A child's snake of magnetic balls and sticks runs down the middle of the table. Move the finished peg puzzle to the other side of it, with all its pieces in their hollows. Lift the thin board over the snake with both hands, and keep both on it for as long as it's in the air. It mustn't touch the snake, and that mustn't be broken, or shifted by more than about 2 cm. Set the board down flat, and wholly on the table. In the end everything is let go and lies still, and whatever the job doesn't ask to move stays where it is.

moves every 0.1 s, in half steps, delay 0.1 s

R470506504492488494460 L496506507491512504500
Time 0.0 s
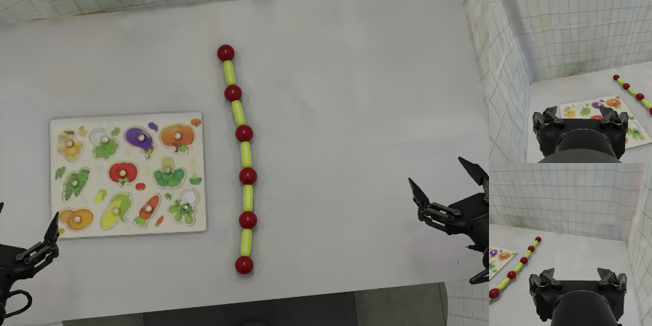C579 R577750296468557575592502538090e613684151 L417748280513556582599501484089e428707136

R442510507485476489460 L491512515481526507500
R421504514485470489460 L485512521482530509500e356460552
R419506515485468489460e606486619 L482514519482528509500e361442555
R445500510494478493460e580466591 L489514507487518505500
R447508503492476492465 L490514509489518505500
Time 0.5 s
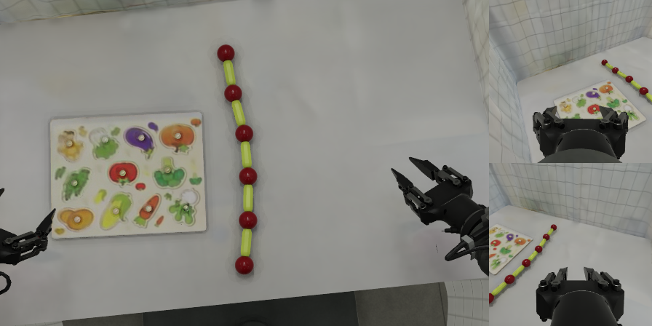C579 R564752298460568561584501554028e628684168 L416750284526568569593503463089e403700146

R436518502485474489480 L490518511485526506500
R451506511494480491495e557470609 L488512511489518505500e423440547
R449506511494478493500e555452622 L487514512489516505500e429432552
R438522502487474491500 L488524509485526506500
R452514504492478492500 L487516512489518505500
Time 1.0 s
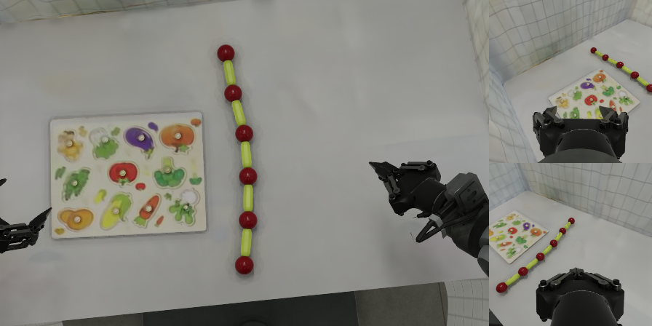C579 R551756299455576547574502568000e642677194 L414753286535576555584501445089e385688158

R450514507492476492500e521446637 L486520510489518505500
R440522507489474490500e510426673 L490524511486526504500e447442576
R452520504493476489500 L485518512491520504500e459446564
R449522503494476491500 L486524508491518504500
R439524505492474492500 L488528509489524505500
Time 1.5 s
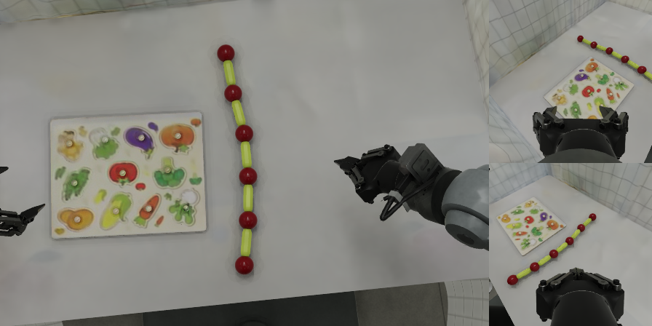C579 R537760300452582532560504580000e645664230 L412758289541582540571499430089e373676175

R450524505494476491500 L488524511491520504500
R446524506496476493500 L486526510491520504500
R437530504494474493500e426444635 L488532509491524504500
R443528503494476493500e423446624 L485528512493522504500
R449532503497474490500 L486532508493520504500
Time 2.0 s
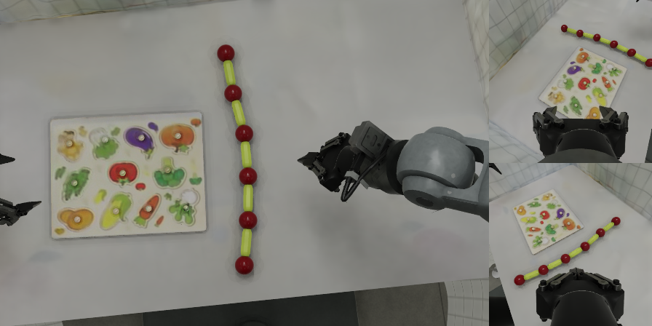C579 R523765301451585517543507590000e633652261 L410764293545586525555496416089e367667194

R441534505497474490500 L486538508493522506500
R439534504496476493500 L486536508493522506500
R437534504498476494500 L486538508495522505500
R437538504500476494500e404494577 L486542510497524505500
R432540501500476494500e397496574 L486544508497524505500
